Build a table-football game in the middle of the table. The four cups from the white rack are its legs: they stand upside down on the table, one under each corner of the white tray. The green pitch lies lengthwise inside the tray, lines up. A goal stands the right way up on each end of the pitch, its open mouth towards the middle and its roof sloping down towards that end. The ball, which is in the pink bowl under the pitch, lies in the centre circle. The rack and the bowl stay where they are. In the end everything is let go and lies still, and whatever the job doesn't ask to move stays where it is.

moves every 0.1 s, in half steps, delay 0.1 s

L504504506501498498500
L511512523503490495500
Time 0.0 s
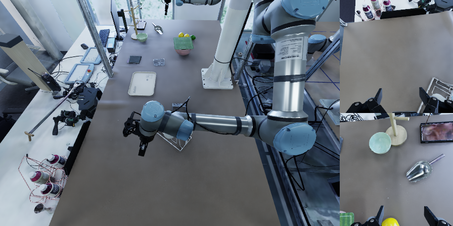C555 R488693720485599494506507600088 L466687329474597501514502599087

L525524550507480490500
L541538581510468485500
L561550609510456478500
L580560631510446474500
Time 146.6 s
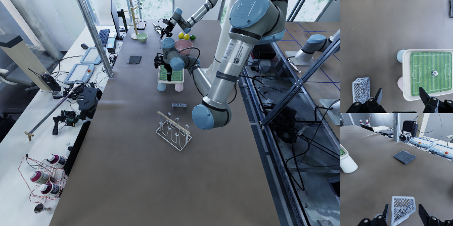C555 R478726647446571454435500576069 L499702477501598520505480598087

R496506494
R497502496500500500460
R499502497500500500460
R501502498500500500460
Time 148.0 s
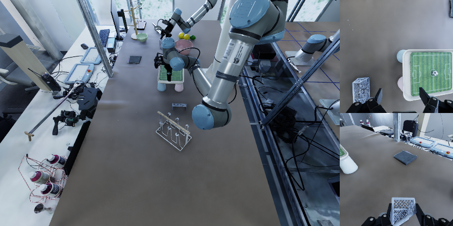C555 R478726645447572455436501577056 L499702477501598520505480598087

R510422456518520449490
R511414452519522445490
R512408451518524442490
R512408451519524441490
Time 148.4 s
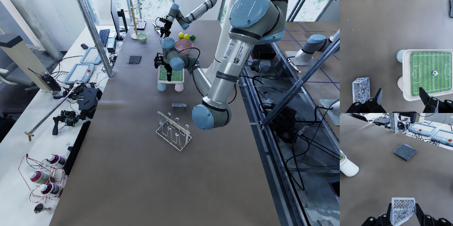C555 R479717640462586465444508582056 L499702477501598520505480598087

R513410453519524441490
R514414456519524441490
R513418458519524441490
R513424459519524441490
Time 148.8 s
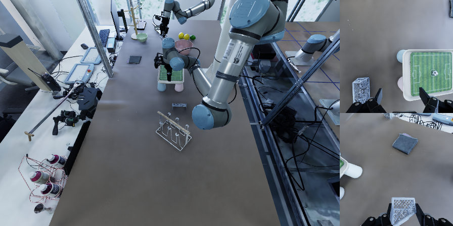C555 R480707634482595476455514588056 L499702477501598520505480598087

R513428462519524441490
R511436468519524441490
R511444472519524441490
R509458480515518454490
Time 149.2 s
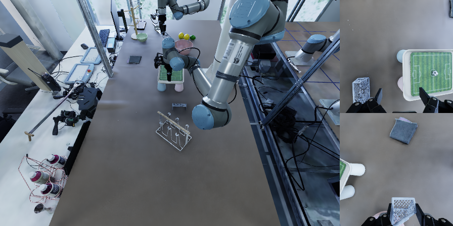C555 R481699630504599485468516593056 L499702477501598520505480598087

R506472487510512469490
R503482493506506483490
R502490496502504492490
R500494500
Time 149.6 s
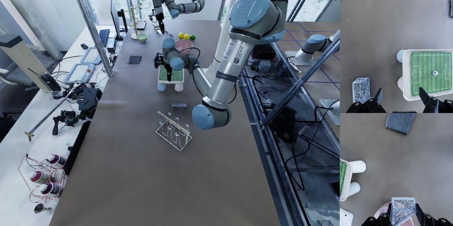C555 R482696628516598489475515596056 L499702477501598520505480598087

hold
hold
hold
hold
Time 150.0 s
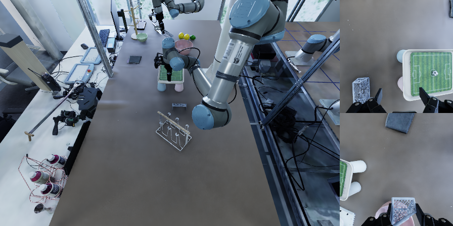C555 R482696628517598488476516596056 L499702477501598520505480598087

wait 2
R498508490501500498490
R491524467502502490490
R483548428506506478490
R479572375507512466490
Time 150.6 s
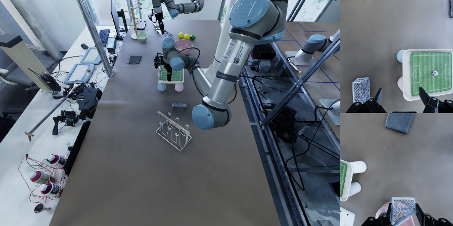C555 R482697627518598489476516596056 L499702477501598520505480598087

R480590322511516454490
R490598272513520444490
R498576309511516454490
R514570279515518450490
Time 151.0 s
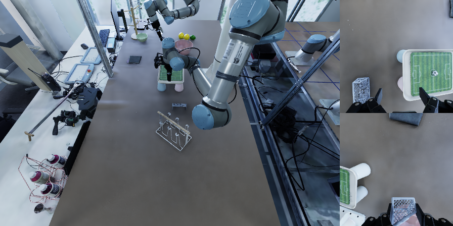C555 R479706609533594491484515598056 L499702477501598520505480598087

R533558257519520447490
R532544301515516459490
R550534278519518456490
R567522270520518454490
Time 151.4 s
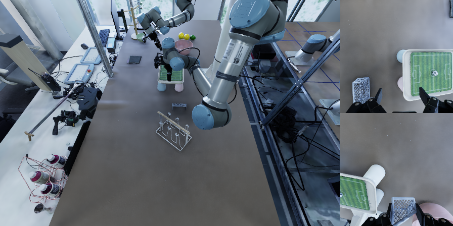C555 R481714581553585493495511599056 L499702477501598520505480598087

R578512265521518455490
R582502280520516458490
R571496326517512468490
R552494381512508479490
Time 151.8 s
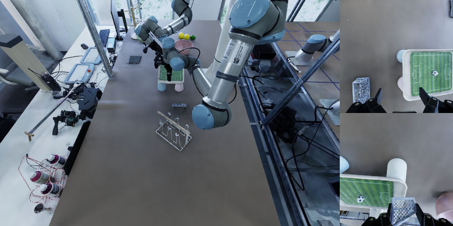C555 R488716557565576495503504600056 L499702477501598520505480598087

R534496428509504486490
R521498461503502493490
R512498479
R508500488
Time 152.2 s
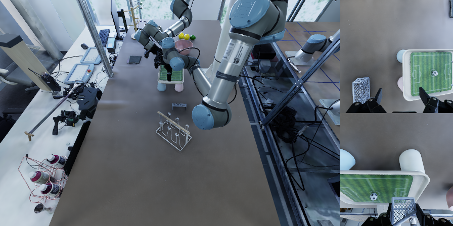C555 R493715546570571496506499600056 L499702477501598520505480598087

R506500492
R504500495
R504500497
hold
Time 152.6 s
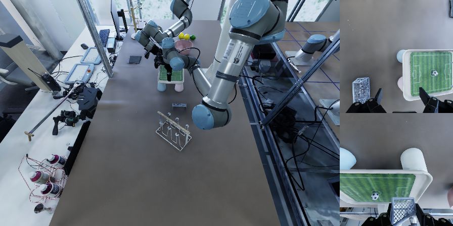C555 R493715545570571496506499600056 L499702477501598520505480598087

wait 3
R500512500
R500524500
R500526500
R499536502
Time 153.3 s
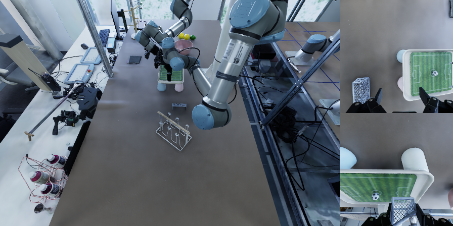C555 R494716545570571496505500600056 L499702477501598520505480598087

R499542502
R500538504
R500534504
R500528504
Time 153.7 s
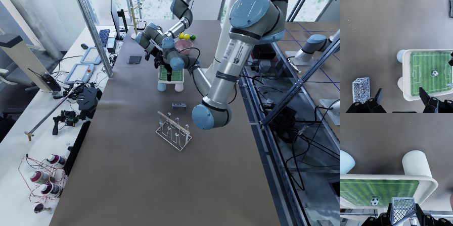C555 R493720545570571496505500600056 L499702477501598520505480598087

R500522504
R500518504
R500514504503502499515
R500510504503502499515
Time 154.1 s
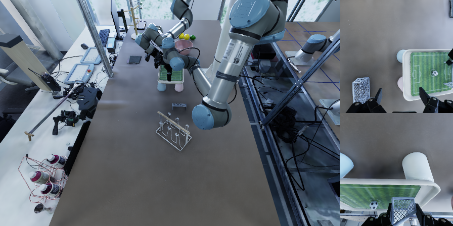C555 R493722545570571496505500600056 L499702477501598520505480598087

R501508503503502499515
R501506503500500500515
R501504503500500500515
hold
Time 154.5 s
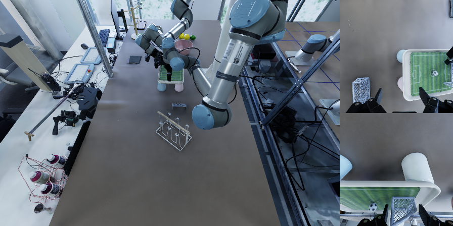C555 R494723545570571496506499600070 L499702477501598520505480598087

hold
hold
hold
hold
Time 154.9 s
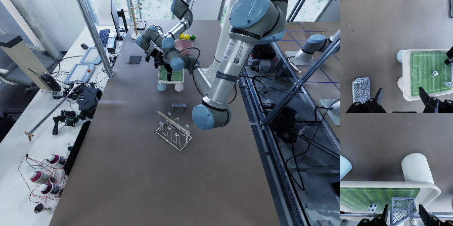C555 R494723545570571496506499600070 L499702477501598520505480598087

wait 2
R496488498
R494478499
R489448499
R483420499
R482390514500500500518
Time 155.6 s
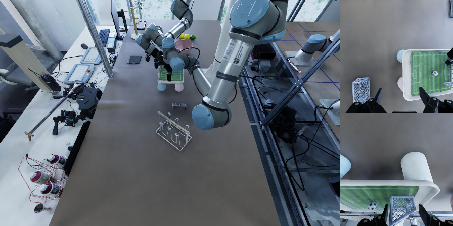C555 R493720545571571497506499600070 L499702477501598520505480598087

R486372529500500500518
R492364563500500500518
R498364592499500502518
R498396583499500502507
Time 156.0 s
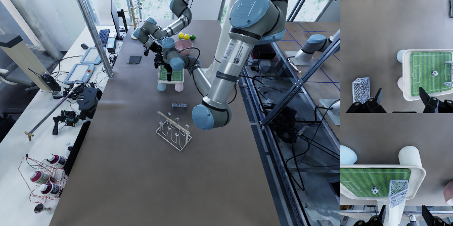C555 R492705549571571497506499600088 L499702477501598520505480598087

R500430566
R498460541
R499480522
R498490513
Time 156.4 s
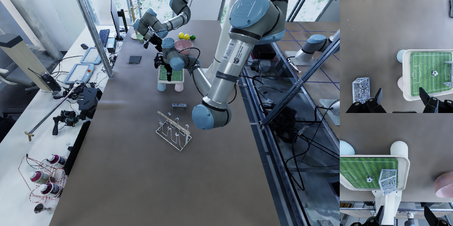C555 R493698557571571496506499600088 L499702477501598520505480598087

R497494507
R497496505
hold
hold
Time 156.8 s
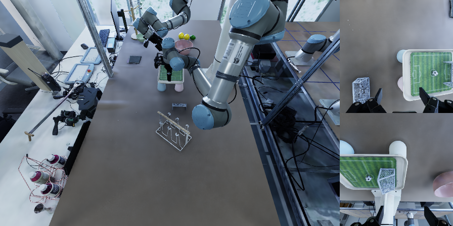C555 R492697558570571496506499600088 L499702477501598520505480598087

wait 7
L503506499
L509520491496498503500
L518540480493496506500
L531566466487494509500
L546588453482492514500
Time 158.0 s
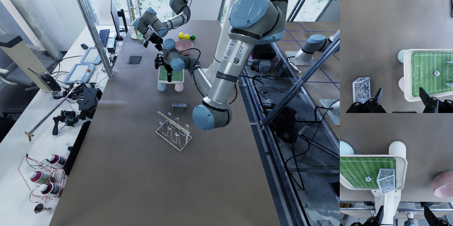C555 R492697558570571496506499600088 L500705475500598518504482598087

L560606438478490518500
L571618425474490523500
L581622412473488529500
L587618404471490533500
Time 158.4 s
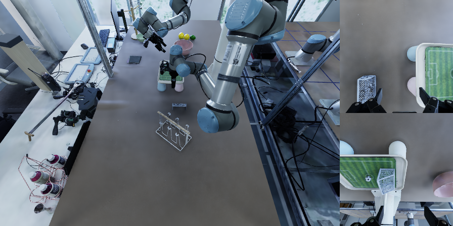C555 R492697558570571496506499600088 L506716469493599510502490599087

L593608398473490538500
L593592396475494543500
L591572397480496548500
L586550401483500550500
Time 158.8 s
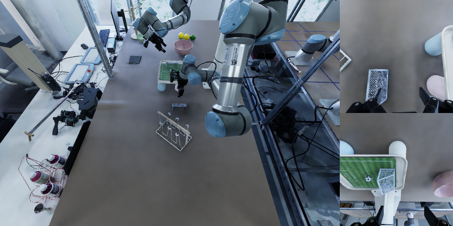C555 R492697558570571496506499600088 L518731455475597497498503600087

L583528409489502550500
L575508421494504550500
L567490432499506548500
L560476444505508546500
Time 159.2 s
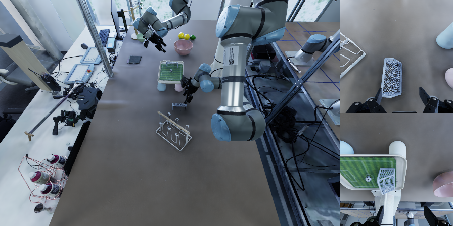C555 R492697558570571496506499600088 L528735444456589492497507600087

L551466458509510542500
L544460468511512538500
L537458478511510532500
L529462485510510527500
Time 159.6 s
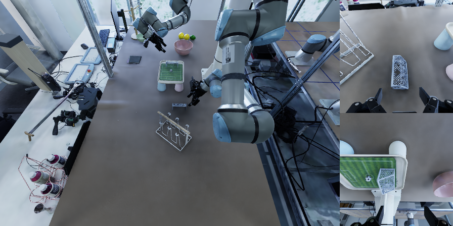C555 R492697558570571496506499600088 L533732440442581496500505600087

L521470492507508519500
L513480495506504512500
L507488499504502506500
L504492500
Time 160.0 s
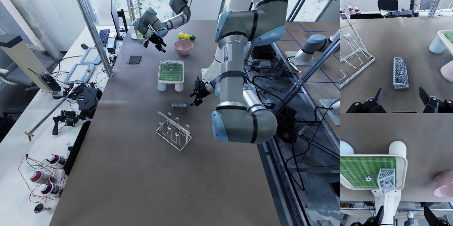C555 R492697558570571496506499600088 L536728438435576501503501600087

L502496501
hold
hold
hold
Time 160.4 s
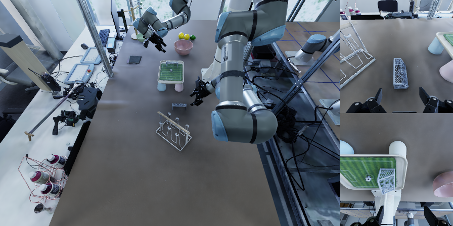C555 R492697558570571496506499600088 L536727438434575501503501600087

hold
L496510500499500502469
L489522499500500504469
L487528498499500506469
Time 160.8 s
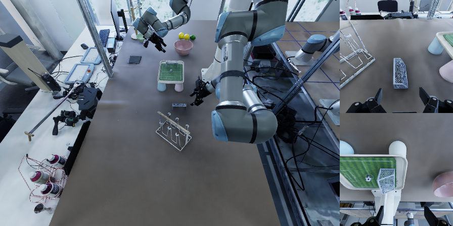C555 R492697558570571496506499600088 L536728438434575501503501600087

L482536500500500509490
L478538500500500509475
L479536501500500509490
L476538500501500507500
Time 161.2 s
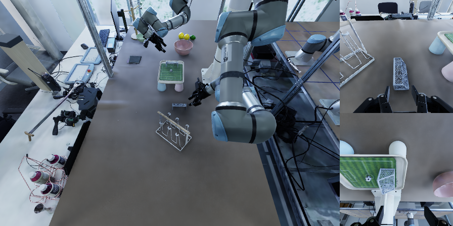C555 R492697558570571496506499600088 L535731438432573502503501600056

L473538501499500506500
L475536501
L473536501
L471536502
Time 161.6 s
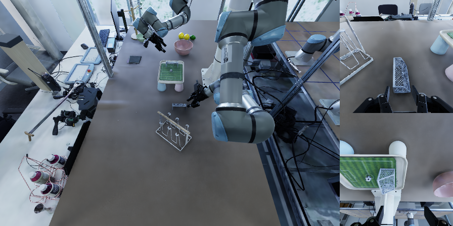C555 R492697558570571496506499600088 L532736438430571502503501600056

L471534500
L478526500499500502460
L484518501500500500460
L491510500500500500460
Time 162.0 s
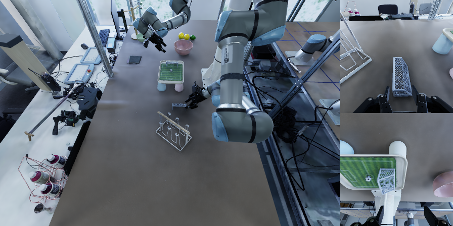C555 R492697558570571496506499600088 L529740438429571502503501600056

L495506502
L497502501500500500460
L498502499500500500463
L498502499500500500463
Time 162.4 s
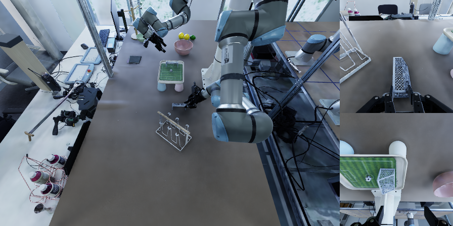C555 R492697558570571496506499600088 L528740438429571502503500600037

L498502499500500500463
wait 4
L499496497
L499492497
L511474514499500484490
L526458530498500468490
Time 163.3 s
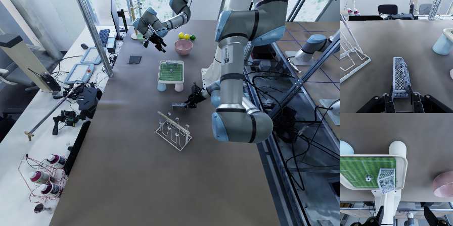C555 R492697558570571496506499600088 L528739439430571502503500600036

L531448537498502453490
L534444540496502443490
L533446538497502437490
L532448535498502435490
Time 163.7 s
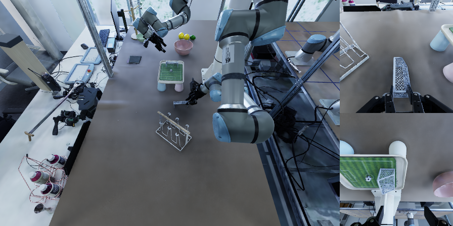C555 R492697558570571496506499600088 L532734443445584501503501600036

L530452534499500433490
L528454531499500433490
L527458528499500431490
L523460526499500431490
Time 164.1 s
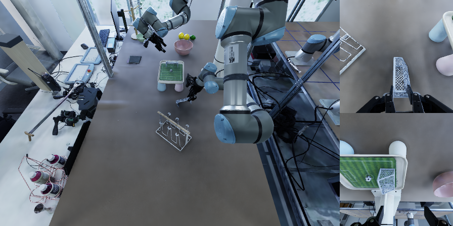C555 R492697558570571496506499600088 L536729446470596500503501600036

L520466523499500431490
L517470519499500431490
L513476515499500433490
L510482511499500433490
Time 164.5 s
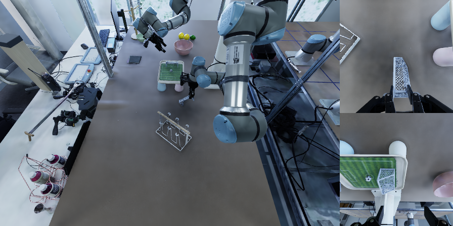C555 R492697558570571496506499600088 L538725449499600499504501600036

L509484509499500433490
L507486508499500431490
L506486507499500431490
L504488506499500431490
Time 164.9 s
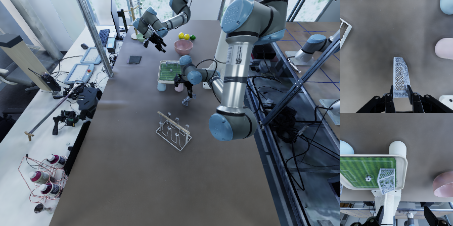C555 R492697558570571496506499600088 L540724449527596498505501600036

L503488508499500431490
L503488508499500433490
L503486508499498433490
L504484511499498433490
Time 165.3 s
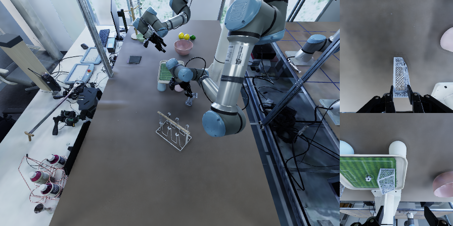C555 R492697558570571496506499600088 L541723449553585496506501600036

L502486510500498449490
L500488509501498465490
L497492507500498480490
L496496505501498489490
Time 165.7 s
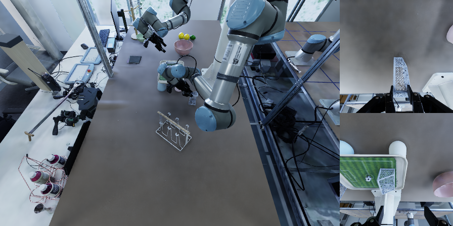C555 R492697558570571496506499600088 L541721450568573496506500600036

L496498503
L496498503
hold
hold
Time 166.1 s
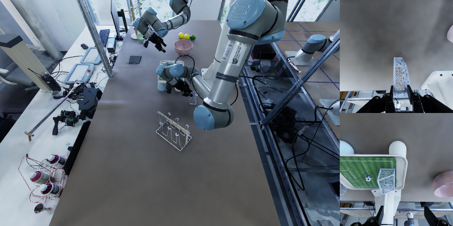C555 R492697558570571496506499600088 L541721451571570496505500600036

hold
hold
hold
L501512498
L499524497500500504490
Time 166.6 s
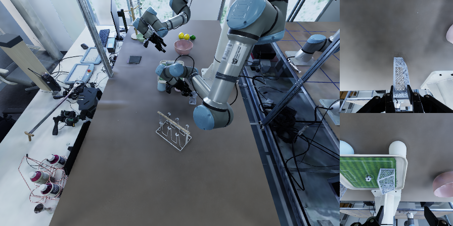C555 R492697558570571496506499600088 L541721451571570497505500600036

L500530496
L502532496
L504526497
L504520497
